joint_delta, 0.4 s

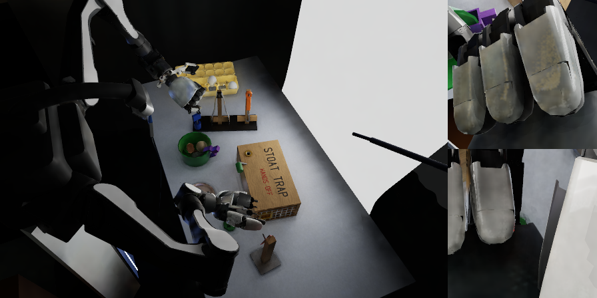R joints -40 -66 28 -75 -67 -83, 363 -234 127, 41 -89 -20, -47 -39 79, 40, tips 33 104 70, 35 39 76, 22 72 5, 35 72 -11, 51 70 -24. L joints 77 -28 49 32 -67 80, 346 280 139, 1 1 -100, 26 -97 0, 28, tips 37 -98 72, 37 -45 73, 19 -71 12, 34 -70 -2, 41 -78 -26. Camera 122 -570 1023, 22 56 -80, 93 -37 0

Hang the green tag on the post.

R508518474486530615504i500500500r500500500 L497500497501504494506t500500500i500499500
